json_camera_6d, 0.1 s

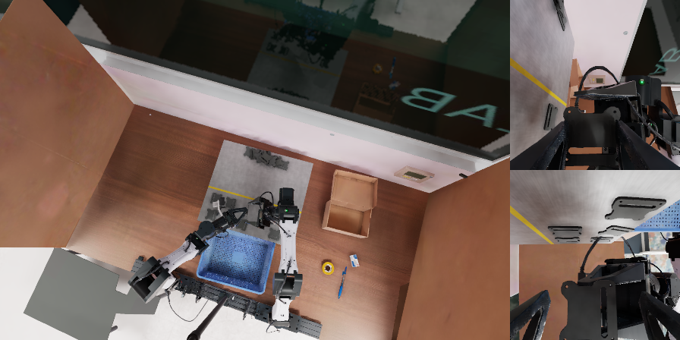R -24 180 1255, -86 5 51, -13 94 -31, 78. L -42 171 1252, 86 -47 19, 5 -29 -95, 39. Camera 1475, -1 -27 -96
{"right": {"position": [-0.024, 0.180, 1.255], "rotation": [0.499, 0.331, 0.801, -0.128, 0.942, -0.310], "gripper": 0.078}, "left": {"position": [-0.042, 0.171, 1.252], "rotation": [-0.503, -0.833, 0.231, 0.049, -0.294, -0.955], "gripper": 0.039}}

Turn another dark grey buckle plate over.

{"right": {"position": [-0.023, 0.178, 1.253], "rotation": [0.500, 0.328, 0.802, -0.127, 0.943, -0.307], "gripper": 0.078}, "left": {"position": [-0.042, 0.171, 1.252], "rotation": [-0.503, -0.833, 0.231, 0.049, -0.294, -0.955], "gripper": 0.000}}
